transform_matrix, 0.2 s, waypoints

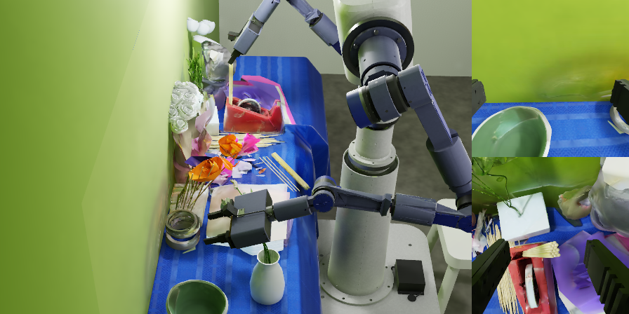R 384 -404 237, 51 4 -86, -12 -99 -11, 46. L 376 429 254, 93 0 -36, 0 -100 -1, 82. Camera 221 1793 1552, 5 -78 -62, -100 -7 0
right matrix: 0.851 -0.117 0.512 0.384 -0.158 -0.987 0.038 -0.404 0.501 -0.114 -0.858 0.237; gripper: 0.046
left matrix: 0.362 -0.004 0.932 0.376 -0.011 -1.000 0.000 0.429 0.932 -0.011 -0.362 0.254; gripper: 0.082

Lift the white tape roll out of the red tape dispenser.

right matrix: 0.908 -0.027 0.417 0.354 -0.036 -0.999 0.013 -0.392 0.417 -0.027 -0.909 0.229; gripper: 0.031
left matrix: 0.362 -0.004 0.932 0.376 -0.011 -1.000 0.000 0.429 0.932 -0.010 -0.362 0.254
